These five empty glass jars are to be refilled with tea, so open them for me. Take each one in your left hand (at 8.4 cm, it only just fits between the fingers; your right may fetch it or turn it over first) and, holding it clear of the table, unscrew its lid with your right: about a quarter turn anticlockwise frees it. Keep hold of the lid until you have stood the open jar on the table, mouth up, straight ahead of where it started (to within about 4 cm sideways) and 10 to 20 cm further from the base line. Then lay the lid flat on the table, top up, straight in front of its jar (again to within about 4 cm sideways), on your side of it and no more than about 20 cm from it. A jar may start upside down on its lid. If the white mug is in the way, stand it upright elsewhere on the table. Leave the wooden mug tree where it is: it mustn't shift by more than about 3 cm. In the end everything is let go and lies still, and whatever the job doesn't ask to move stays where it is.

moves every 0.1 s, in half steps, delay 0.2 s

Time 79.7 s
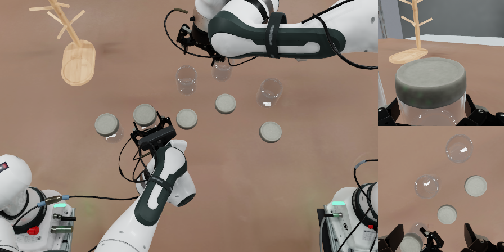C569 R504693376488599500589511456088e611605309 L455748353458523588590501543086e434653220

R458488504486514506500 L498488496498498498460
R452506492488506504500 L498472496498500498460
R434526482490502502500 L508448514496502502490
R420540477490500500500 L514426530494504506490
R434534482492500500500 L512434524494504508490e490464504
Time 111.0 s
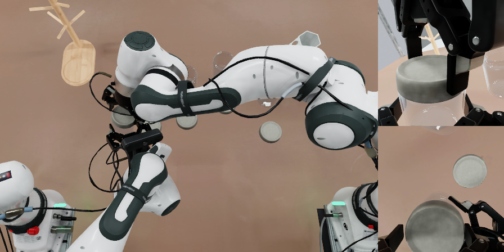C569 R442723340471594485587520454088e574638312 L438731343450522584585533541084e419637213

R502498500500500498460
R502498500510472504460
R502498500518446508460
R502498500528408514490
R504498500536384518490
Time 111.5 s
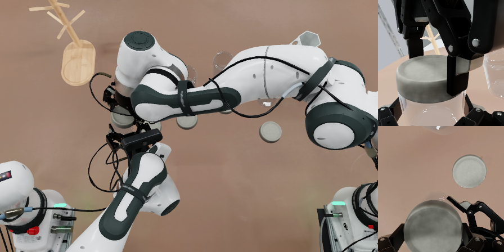C569 R442723340471595485589520458083e574638313 L438732343450522584585533541084e419637213

R502498500540370520490
R502498500540366520490
R500498500540366522490
R498498500540366522490
R496500502538368522490
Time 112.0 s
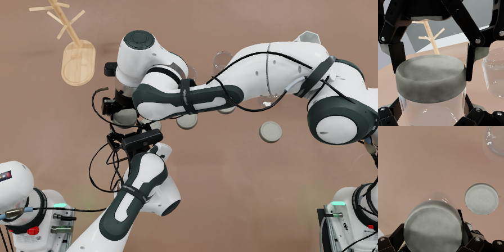C569 R443723340472595485590531532083e576639315 L438732343451523584585533541084e419637213

R496500502538368522490 L496500502
R494500502534384518490 L496500502
R494504502528402516490 L496500502
R498490504518438510490 L496500502
R502476506510464508490 L496500502
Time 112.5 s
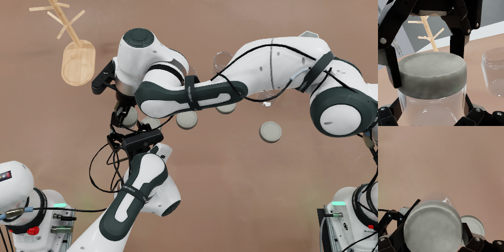C569 R444722340472595486533523592083e577640318 L439732342451523584585533541084e419637213

R510460510504482504490 L496500502
R516446512504490504490
R524438516506492504490
R534434518508494504490
R552436526512494504490 L498508498
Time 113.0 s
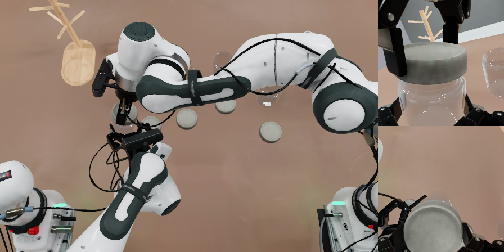C569 R444717341471594485514520597083e579639319 L438732343450523584585533541084e419637214

R568440532514496506490 L496516496
R568452530514496506490 L494518496
R574456533516496508490 L492520502502500496490
R576458533518496510490 L490520510502500494490
R580454535520498512490 L488520516504500492490
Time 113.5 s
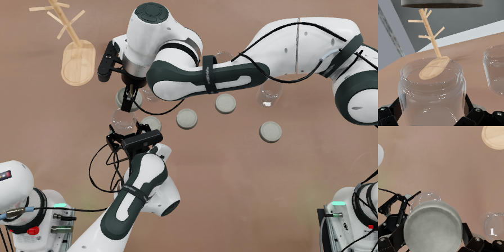C569 R451705349467594491515515598083e587630320 L438733342450523584584534541084e419638214

R566466520516498508490 L488514514504498492490
R568464520516498508490 L480512538508500486490
R568460522518496508490 L474510562512500480490
R554468514514496508490 L476506558514500482490
R546476508510496506490 L469500574516500482490
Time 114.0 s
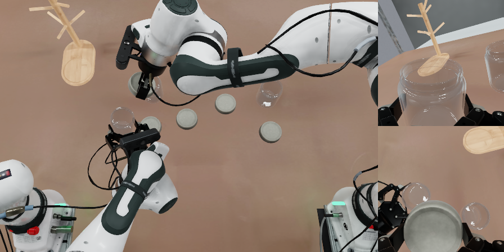C569 R461698357462593500516506599083e598619319 L435737344451525583585532541084e421639215

R536484502508496506490 L469496584518502480490
R528486498508496506490 L467496594520502476490
R520490496506494504490 L461496602522502474490
R514492492504494504490 L461498602522502476490
R510492490504494502490 L467496594520502478490
